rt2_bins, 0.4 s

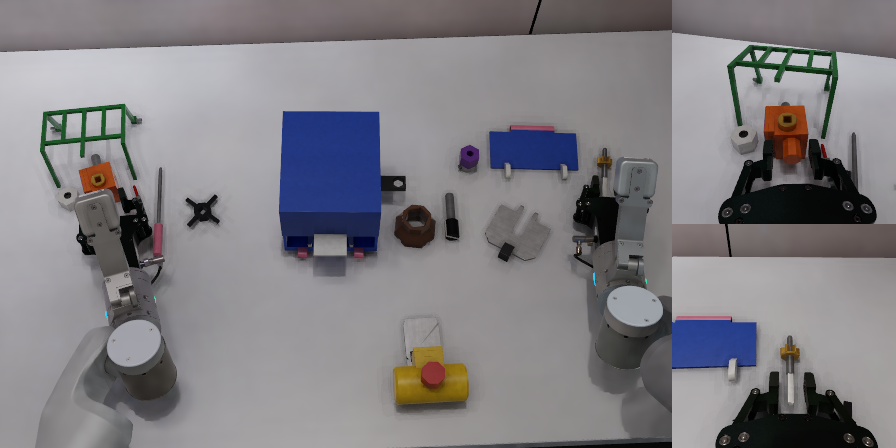R 649 -431 17, 91 -22 -36, -21 -98 7, 22. L 670 223 33, 94 24 -26, 25 -97 0, 33. Camera 114 -25 1039, 45 -4 -89, -9 -100 0

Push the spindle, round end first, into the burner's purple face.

0 130 128 127 128 127 128 255 130 129 127 128 127 129 255
